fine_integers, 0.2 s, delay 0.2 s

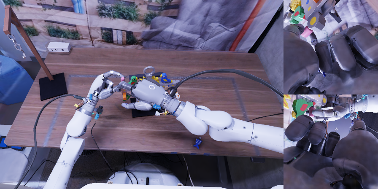R 418 107 308, 17 75 -63, -69 -36 -62, 45, tips -53 -138 241, -50 -193 241, -19 -135 143, 4 -133 146, 21 -137 140. L 525 120 284, 18 -98 -2, 98 18 5, 13, tips -76 155 213, -77 178 215, -35 141 113, -14 141 110, 7 145 107. Camera 30 10 881, 58 4 -81, 6 -100 0
41841,10690,30832,-20579,9439,2162,4453,-5335,-13766,24108,-5029,-19307,24114,-1882,-13520,14331,426,-13265,14610,2117,-13676,13966,52530,11968,28431,11145,12700,-10254,1287,-7599,15521,21334,-7736,17816,21518,-3503,14149,11337,-1358,14128,10958,712,14505,10729

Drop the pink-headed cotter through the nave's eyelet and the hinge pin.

41838,10681,30811,-20587,9435,2151,4380,-5339,-13760,24109,-5035,-19326,24116,-1879,-13514,14339,430,-13258,14624,2118,-13675,13967,52549,12021,28437,11145,12700,-10254,1481,-7694,15359,21400,-7772,17895,21539,-3503,14150,11336,-1360,14134,10948,710,14517,10714
